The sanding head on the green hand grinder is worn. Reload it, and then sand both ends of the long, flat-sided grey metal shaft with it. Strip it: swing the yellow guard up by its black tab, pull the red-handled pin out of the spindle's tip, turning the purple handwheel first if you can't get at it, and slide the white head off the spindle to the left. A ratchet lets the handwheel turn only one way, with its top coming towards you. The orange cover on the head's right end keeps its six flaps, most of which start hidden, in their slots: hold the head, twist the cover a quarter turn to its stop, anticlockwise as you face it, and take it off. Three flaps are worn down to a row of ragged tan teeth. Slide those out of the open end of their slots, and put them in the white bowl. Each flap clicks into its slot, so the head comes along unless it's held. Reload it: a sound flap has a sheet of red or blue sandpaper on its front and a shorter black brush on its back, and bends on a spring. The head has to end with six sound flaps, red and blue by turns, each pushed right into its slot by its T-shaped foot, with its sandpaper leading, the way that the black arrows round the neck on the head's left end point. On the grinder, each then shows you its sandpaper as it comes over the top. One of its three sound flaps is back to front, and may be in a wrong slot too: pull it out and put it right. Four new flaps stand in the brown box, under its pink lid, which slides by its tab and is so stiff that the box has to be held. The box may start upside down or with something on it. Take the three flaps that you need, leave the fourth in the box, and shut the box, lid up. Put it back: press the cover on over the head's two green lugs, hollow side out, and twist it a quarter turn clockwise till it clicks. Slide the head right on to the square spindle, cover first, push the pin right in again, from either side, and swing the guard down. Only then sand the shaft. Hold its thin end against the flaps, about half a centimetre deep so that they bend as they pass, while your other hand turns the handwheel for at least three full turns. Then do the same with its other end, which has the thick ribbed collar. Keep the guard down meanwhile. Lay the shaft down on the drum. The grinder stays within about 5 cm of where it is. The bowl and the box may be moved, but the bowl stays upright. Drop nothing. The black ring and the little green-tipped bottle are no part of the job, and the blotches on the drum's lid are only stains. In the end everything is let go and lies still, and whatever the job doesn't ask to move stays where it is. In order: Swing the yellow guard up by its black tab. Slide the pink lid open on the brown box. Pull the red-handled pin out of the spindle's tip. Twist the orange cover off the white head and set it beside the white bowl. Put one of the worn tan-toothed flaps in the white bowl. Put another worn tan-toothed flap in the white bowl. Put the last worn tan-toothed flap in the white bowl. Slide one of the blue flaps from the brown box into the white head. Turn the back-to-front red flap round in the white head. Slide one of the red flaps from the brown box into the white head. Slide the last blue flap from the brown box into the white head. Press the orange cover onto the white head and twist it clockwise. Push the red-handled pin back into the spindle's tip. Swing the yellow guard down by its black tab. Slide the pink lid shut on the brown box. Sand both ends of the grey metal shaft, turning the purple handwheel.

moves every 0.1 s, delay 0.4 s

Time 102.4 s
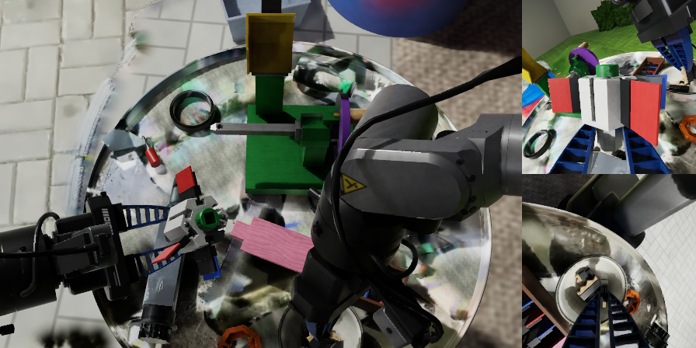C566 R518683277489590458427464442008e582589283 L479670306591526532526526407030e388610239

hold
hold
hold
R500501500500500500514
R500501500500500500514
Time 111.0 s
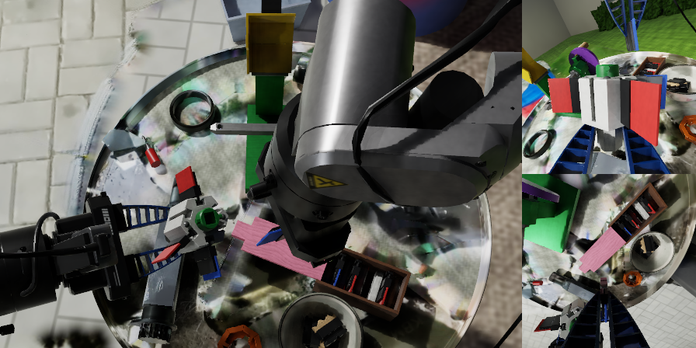C566 R505653301490599505534508406008e576569279 L479670306591526532526526407030e388610239

R476485504496516507492
R476485505497515507492
R478487504498513506492
R484490503498509504492
R488498502499505502492e494508504
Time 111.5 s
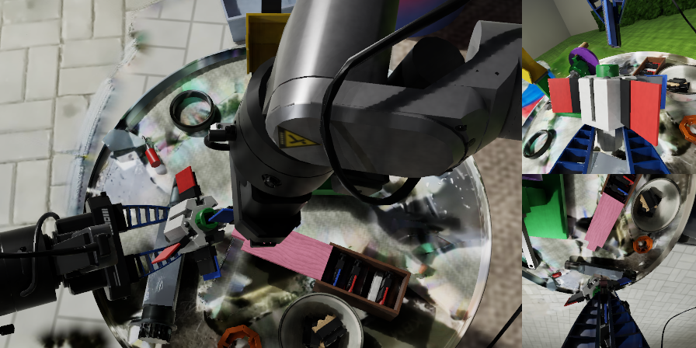C566 R493646303479598503504504400008e572570280 L479670306591526532526526407030e388610239

R489504502500503501492e494511505
R490506499499501501492
R493504500499501501492
R494503501
R495504501500501501492
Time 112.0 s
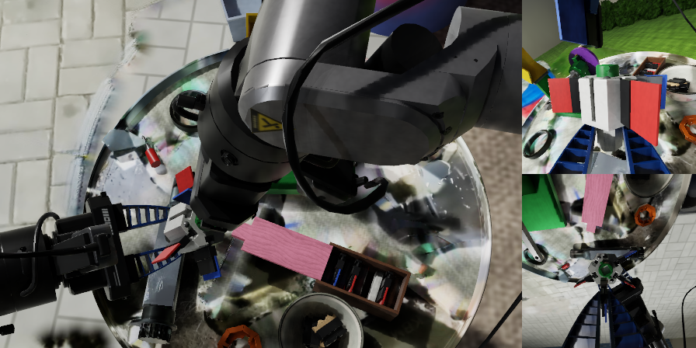C566 R485642305473596505485501401008e568570281 L479670306591526532526526407030e388610239

R495504501500502501492
R495505500
R496504500
R498502501
hold
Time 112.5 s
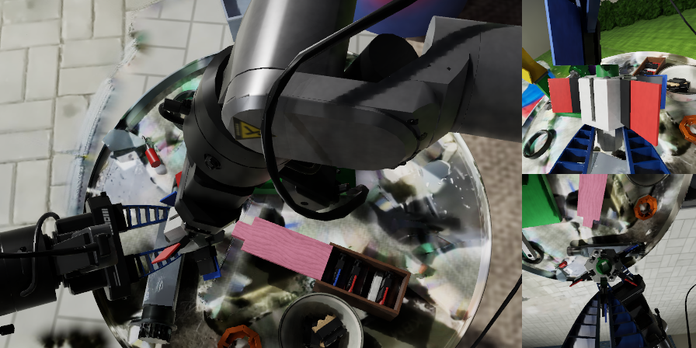C566 R481645306471596504483499401009e566572282 L479670306591526532526526407030e388610239

hold
hold
R499500501
R498499501
R498501501
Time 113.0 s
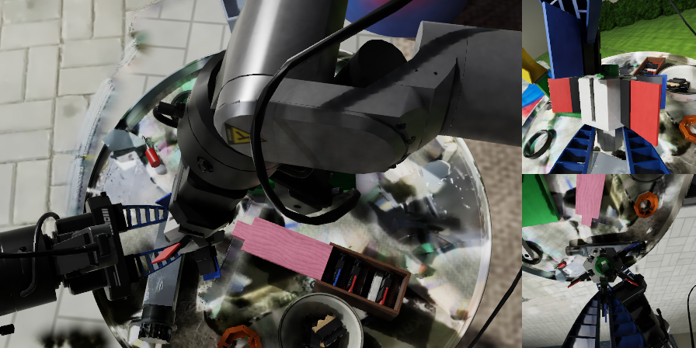C566 R480646306471596504483499402009e565573282 L479670306591526532526526407030e388610239

R498502500
R498504500
R498504500
R498504501
R497504501
R498502500
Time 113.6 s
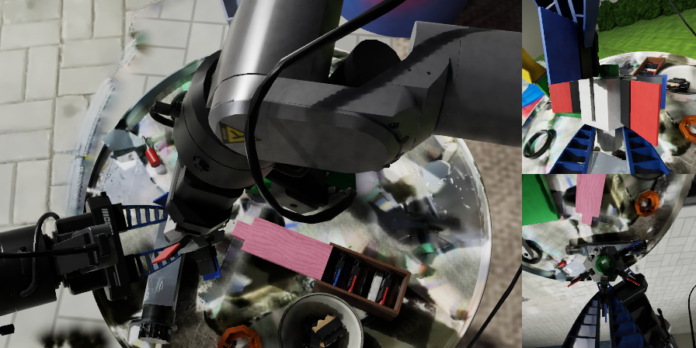C566 R479646306471596504483499402009e564573282 L479670306591526532526526407030e388610239

Re501505502
Re501505501
hold
hold
hold
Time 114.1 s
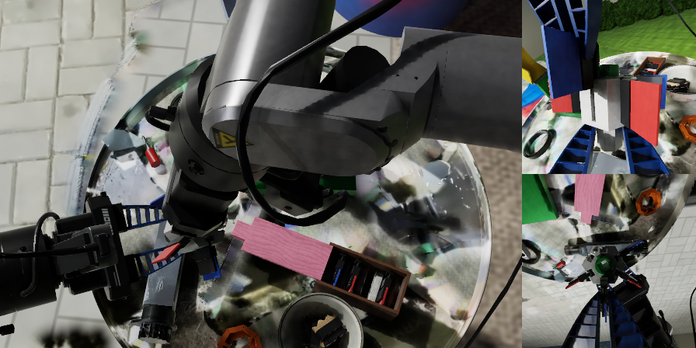C566 R478648306472596504483499402009e563574283 L479670306591526532526526407030e388610239

R497505501
R494510501
R493512502499501501492
R494510501
R495509501
R496506501
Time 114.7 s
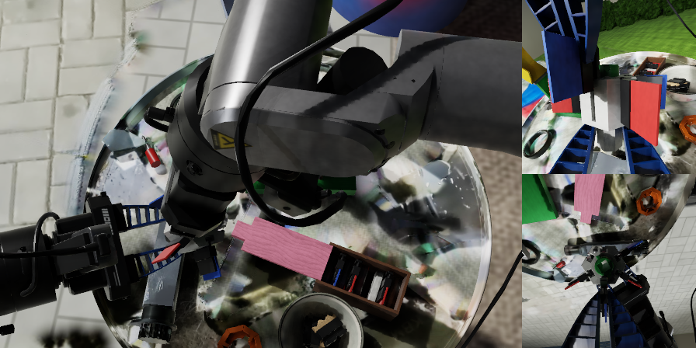C566 R478649306471596504483499402009e563576283 L479670306591526532526526407030e388610239

R497505500
R497505500
R497506501
R496506501
R496506501
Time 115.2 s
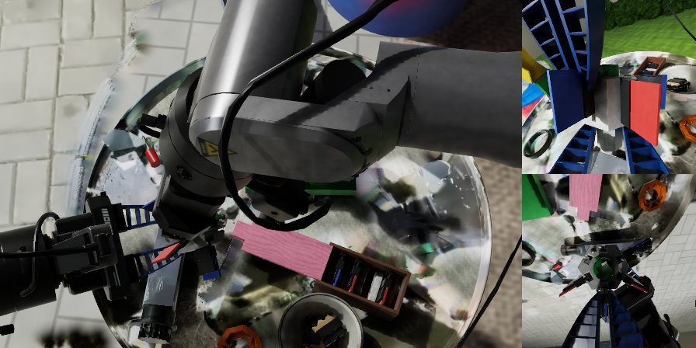C566 R475653307471596504482498402009e560579284 L479670306591526532526526407030e388610239

R498503500
hold
hold
hold
hold
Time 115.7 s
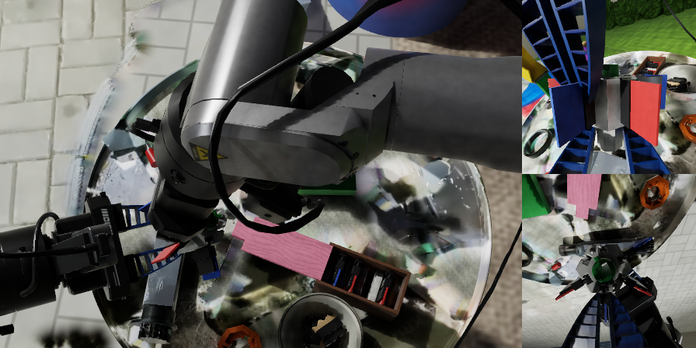C566 R474655307471596504482498402009e559580284 L479670306591527533526526407030e388610239

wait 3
R499501500500499500514
R499501500500499500514
R500501500500500500510
L498503502
L498503502
L498502501
L498502501
R506491499 L498502501
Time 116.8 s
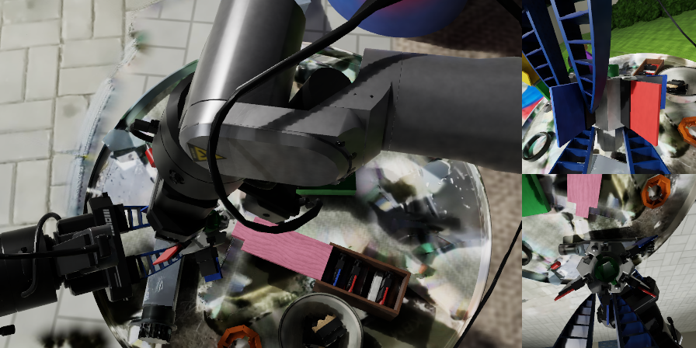C566 R473656307471596504482498402021e559580284 L479670306591526532525525407030e388611240

R510483499 L498502501
R513476494504501502500 L498502501
R516476487508501504500
R513485485509501503500
R508495487508501502500
R504500492510482498500e509505500
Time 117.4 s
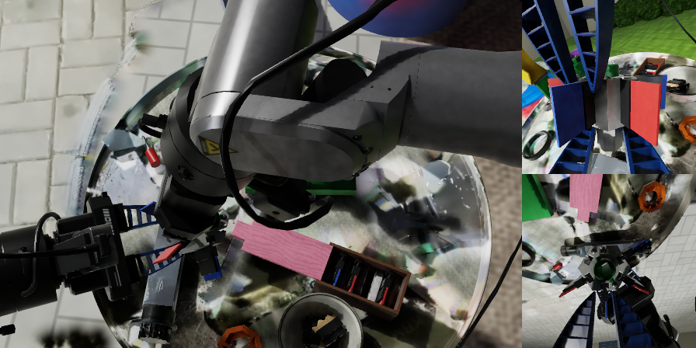C566 R476652306471595504481499402021e562578283 L479670306591526532526526407030e388611240

R502500497514463494500e505513503
R499499499514460494500
R499499499514460493500
R499499500514460493500
R498499499514460493500e498512503
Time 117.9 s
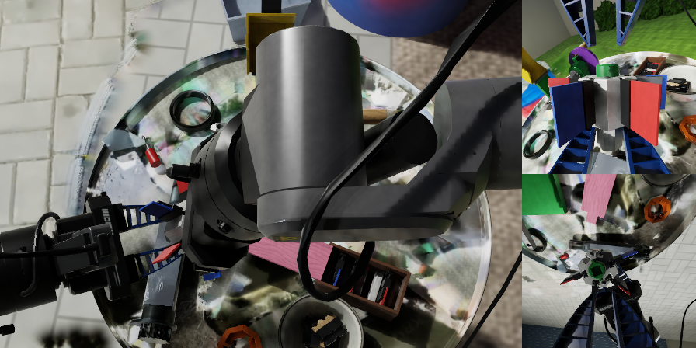C566 R481647302467593516499517401021e571573282 L479670306591526532526526407030e388611240

R501500493512479497500e505508501
R502501488508498502500
R504502488505500502500
R501505494503500501500
R498507497
